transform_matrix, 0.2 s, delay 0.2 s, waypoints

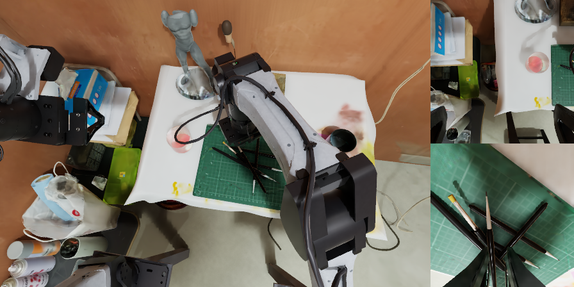R 364 -18 70, -7 -7 -99, 52 -85 2, 17. L 279 280 301, 48 0 -88, 0 -100 0, 98. Camera 133 -20 638, 35 12 -93, 15 -99 -8
right matrix: 0.850 0.521 -0.075 0.364 0.516 -0.853 -0.072 -0.018 -0.101 0.023 -0.995 0.070; gripper: 0.017
left matrix: 0.878 0.003 0.479 0.279 0.001 -1.000 0.004 0.280 0.479 -0.003 -0.878 0.301; gripper: 0.098

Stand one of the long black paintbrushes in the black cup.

right matrix: 0.831 0.542 -0.124 0.355 0.536 -0.840 -0.084 -0.014 -0.150 0.004 -0.989 0.065
